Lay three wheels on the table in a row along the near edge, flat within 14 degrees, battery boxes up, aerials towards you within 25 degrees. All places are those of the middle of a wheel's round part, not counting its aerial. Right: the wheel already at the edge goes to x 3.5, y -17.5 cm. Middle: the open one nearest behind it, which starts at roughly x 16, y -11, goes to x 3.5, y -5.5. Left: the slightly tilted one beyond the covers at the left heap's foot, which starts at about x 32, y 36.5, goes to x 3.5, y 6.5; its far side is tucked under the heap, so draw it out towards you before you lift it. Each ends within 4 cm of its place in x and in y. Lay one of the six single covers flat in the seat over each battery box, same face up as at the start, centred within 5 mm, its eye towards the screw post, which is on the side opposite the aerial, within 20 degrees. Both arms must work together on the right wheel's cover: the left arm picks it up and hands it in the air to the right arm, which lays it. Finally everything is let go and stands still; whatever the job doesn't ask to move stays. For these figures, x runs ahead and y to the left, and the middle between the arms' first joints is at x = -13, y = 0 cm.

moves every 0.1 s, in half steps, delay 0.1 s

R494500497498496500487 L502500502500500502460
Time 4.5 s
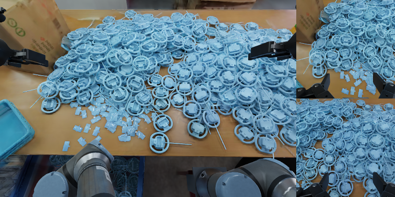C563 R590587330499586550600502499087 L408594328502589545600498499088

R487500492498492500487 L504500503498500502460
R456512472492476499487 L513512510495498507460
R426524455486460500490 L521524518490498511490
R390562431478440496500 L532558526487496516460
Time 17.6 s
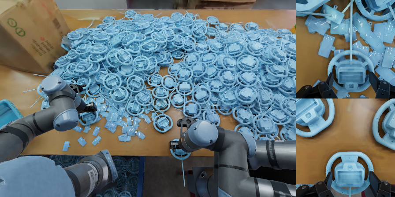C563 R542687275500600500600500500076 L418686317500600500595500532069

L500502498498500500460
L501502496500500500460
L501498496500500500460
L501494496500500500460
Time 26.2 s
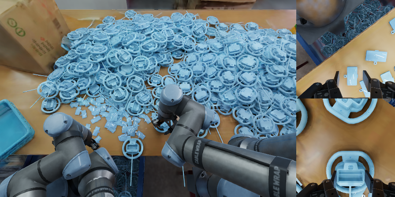C563 R521687307500600500415500447058 L432687281500600500420500561052

R513500480 L494516499
R519498469 L498508500
R522496463 L498504500
R523492461
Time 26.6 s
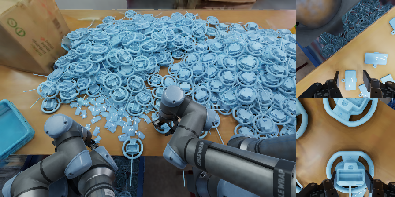C563 R522687306500600500415500447058 L431689281500600500421500562052

R517472470
R513454480
R508438487
R503428492
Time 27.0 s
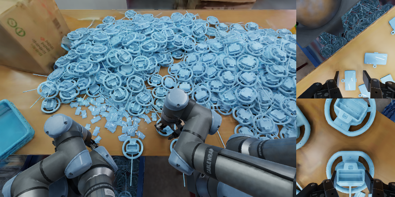C563 R525684302500600500415500447058 L431689281500600500421500562052

R501438496
R498452498
R498468500
R498482500
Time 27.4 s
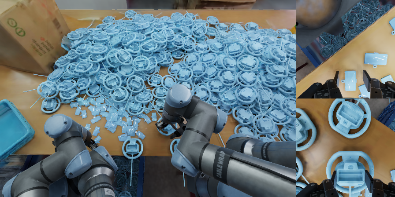C563 R525677301500600500415500447058 L431689281500600500421500562052

R498490500
R498494500
R498496500
hold
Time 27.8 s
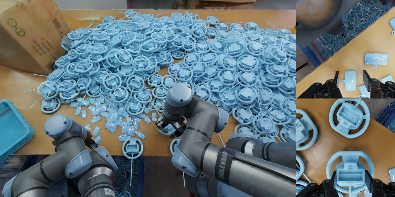C563 R525675301500600500415500447058 L431689281500600500421500562052

hold
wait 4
L502500500500500500479
L502502500500500500479
L502504500500498500479
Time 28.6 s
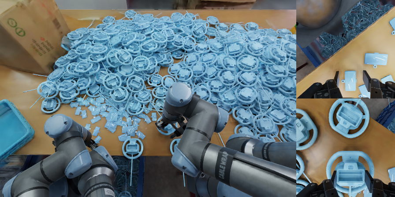C563 R525675301500600500415500447058 L431689281500600500421500562052

L502506500
L502508500500496500491
L502508500
L502506500
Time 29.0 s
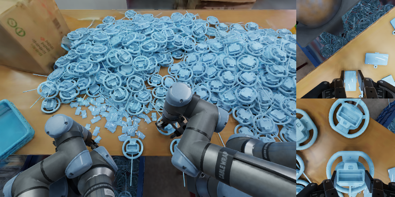C563 R525675301500600500415500447058 L431690281500600500421500561031

L502506500
L502504500
hold
hold
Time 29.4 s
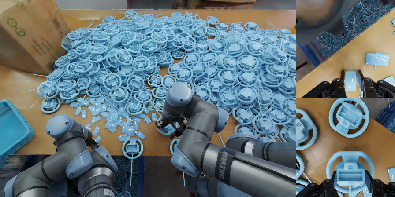C563 R525675301500600500415500447058 L431690281500600500420500560031

L500504500
hold
hold
hold
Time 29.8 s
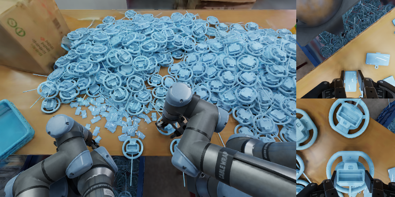C563 R525675301500600500415500447058 L431691281500600500420500560031

L500502498
L500502498
L500502500
hold
L500502500
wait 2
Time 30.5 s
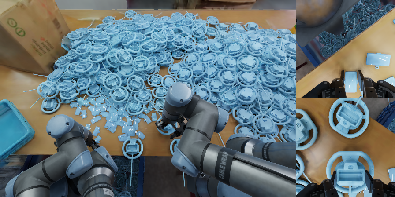C563 R525675301500600500415500447058 L431691281500600500420500560031

L500502500
L500500500
hold
L500498500
L500496498
L500494498
L500492498
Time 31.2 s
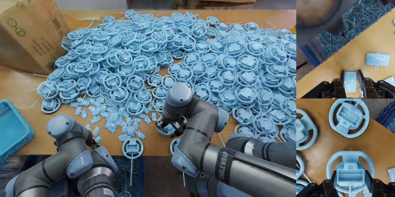C563 R525675301500600500415500447058 L431691281500600500420500560032

L500492500
L500492502
L500492502
L500490502
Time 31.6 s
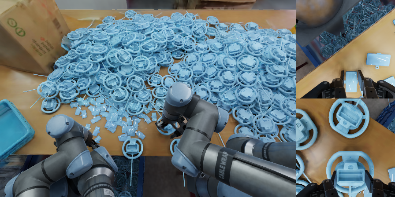C563 R525675301500600500415500447058 L431691281500600500420500560032

L500492502
L500492502
L500494500
L500496500
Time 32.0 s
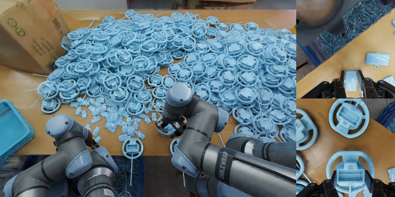C563 R525675301500600500415500447058 L431690281500600500420500560032

hold
hold
hold
hold
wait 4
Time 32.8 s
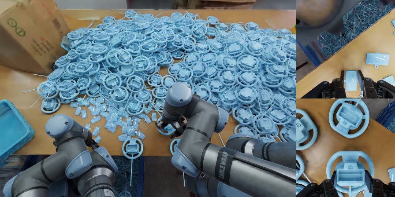C563 R525675301500600500415500447058 L431690281500600500420500560032

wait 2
R498500498500494500490
R499500496500488500490 L500502500
R492500485500458500490 L500504500
R488500474500432500490 L500508500
R484500461500398500490 L500508500
R480500452500372500490 L500510500
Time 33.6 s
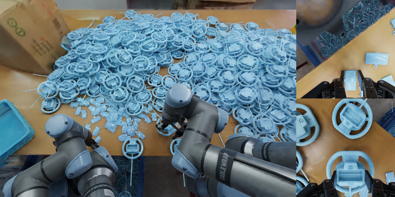C563 R524675300500600500424500435058 L431690281500600500420500560032

R477500445500354500490 L500508498
R473500441500342500490 L500506498
R474500439500336500490 L502504498
R472500437500334500490 L502504498
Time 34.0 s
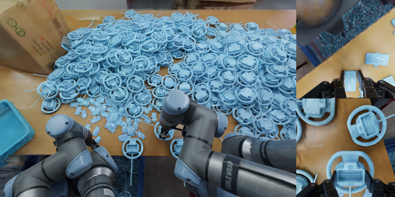C563 R521675294500600500471500404058 L431690281500600500420500560032

R474502437500334500490
R474502437500332500490
R474502437500332500490
R474502437500332500490
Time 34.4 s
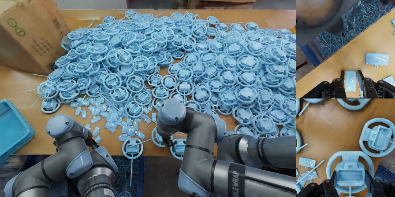C563 R518675287500600500539500408058 L431690281500600500420500560032

R474508439500334500490
R474514439500338500490
R476526447500360500490
R479536454500382500490
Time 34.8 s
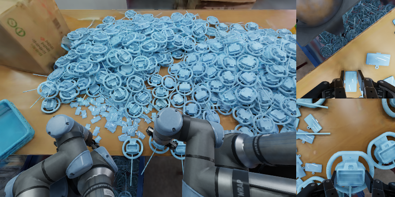C563 R515676280500600500589500454058 L431691281500600500420500560032

R485538469500418500490
R491538478500446500490
R496528487500470500490
R499520494500484500490
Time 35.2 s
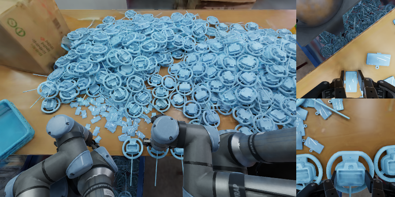C563 R513680275500600500600500491058 L431691281500600500420500560032

R499512496500492500490
R500506498
hold
hold
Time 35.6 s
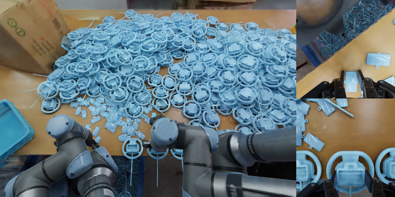C563 R513682275500600500600500496058 L431691281500600500420500560032

hold
R500502498 L500498500500500500493
R500504498 L500498500500500500493
R500510500 L500498500500500500493
R500516500 L498498502
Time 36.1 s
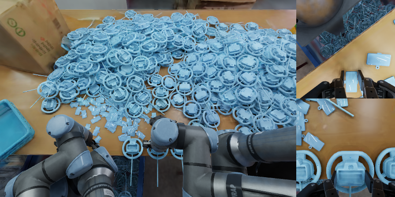C563 R513682275500600500600500497057 L431691281500600500420500560029

R500522500
R500526500
R500524500 L500496502
R500522500 L500492500
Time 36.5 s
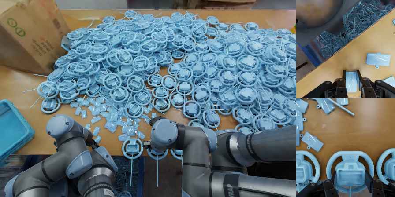C563 R513684275500600500600500497057 L431691281500600500420500560025

R500516500 L500478500
R500510500 L500466500
R500506500500500500518 L500466500
R500504500500500500518 L500468500
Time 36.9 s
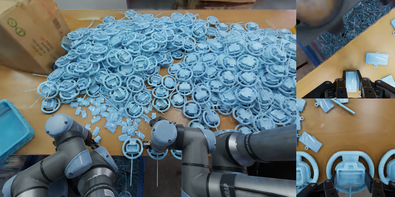C563 R513686275500600500600500497057 L431689281500600500420500560025

R500502500500500500518 L500478500
R500502500500500500518 L500486500
R500500500500500500517 L500492500
hold
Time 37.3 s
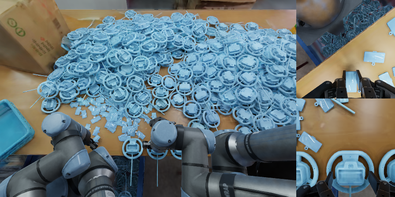C563 R513686275500600500600500497074 L431686281500600500420500560025

hold
hold
hold
hold
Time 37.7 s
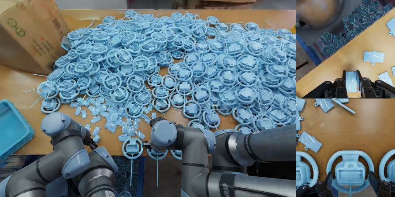C563 R513686275500600500600500497075 L431685281500600500420500560025

hold
R500494500 L500498500
R500490500 L500494500
R500460500 L515472505500504500500
R498434500 L531452507500508500500
R500402502502498500500 L582428520500520500500
R502380502502496500500 L625412529500532500500
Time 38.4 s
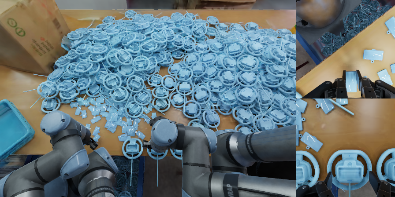C563 R513683275500600500600500497075 L433682282500600500421500561025

R517384517512478500500 L672416539500544500500
R532394530522460502500 L705424548500552500500
R554424552537430506466 L727446552500558500500
R572450569551408510466 L740468554500560500500
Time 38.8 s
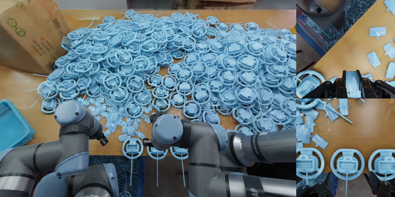C563 R514670276500600504600500504075 L450672286500600500432500573025

R586472581558390520466 L747484553500562500500
R595486589562380527490 L751496554500562500500
R593494588559378534478 L751502552500562500500
R573498571546402530493 L692504538500546500500
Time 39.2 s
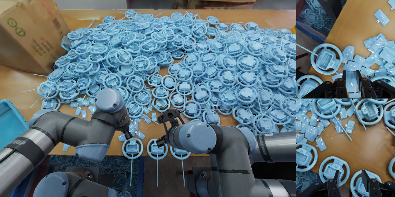C563 R524664285486596523589502546045 L478669293500600500453500588025

R564502563538412531500 L692506538500546500500
R552500551532428528500 L635506527500534500500
R551500545526430529500 L653504531500538500500
R549496545525436531500 L615504525500530500500
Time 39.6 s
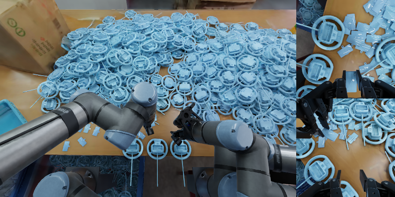C563 R532665293464589528564502577041 L501669298500600500470500595025

R553496545523430532500 L643502532500536500500
R551494547523436534500 L610502524500528500500
R557494550520430538500 L629502528500532500500
R551494547516440537500 L596502520500524500500
